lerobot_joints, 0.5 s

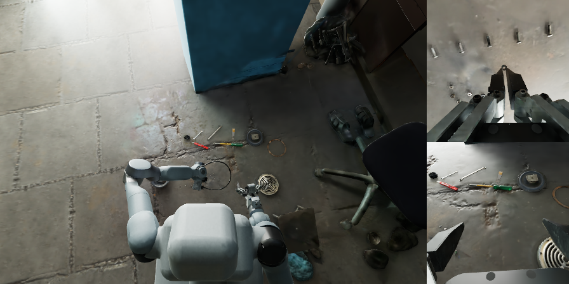R joints -115 72 28 122 11 -13 3, 296 -216 228, 80 11 -59, 14 -99 2, 101. L joints 6 -67 86 -82 47 -16 50, 323 67 32, 1 0 -100, 17 99 0, 5. Camera 77 -24 1554, 33 0 -94, 0 -100 0
{"right_j1.pos": -114.8, "right_j2.pos": 72.2, "right_j3.pos": 27.7, "right_j4.pos": 122.4, "right_j5.pos": 11.3, "right_j6.pos": -13.3, "right_j7.pos": 3.4, "right_grip.pos": 100, "left_j1.pos": 5.7, "left_j2.pos": -67.1, "left_j3.pos": 86.0, "left_j4.pos": -82.0, "left_j5.pos": 47.4, "left_j6.pos": -15.6, "left_j7.pos": 50.1, "left_grip.pos": 5}

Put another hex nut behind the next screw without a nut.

{"right_j1.pos": -114.8, "right_j2.pos": 72.2, "right_j3.pos": 27.7, "right_j4.pos": 122.4, "right_j5.pos": 11.3, "right_j6.pos": -13.3, "right_j7.pos": 3.4, "right_grip.pos": 100, "left_j1.pos": 4.0, "left_j2.pos": -57.9, "left_j3.pos": 91.8, "left_j4.pos": -89.8, "left_j5.pos": 51.4, "left_j6.pos": -12.4, "left_j7.pos": 46.0, "left_grip.pos": 1}
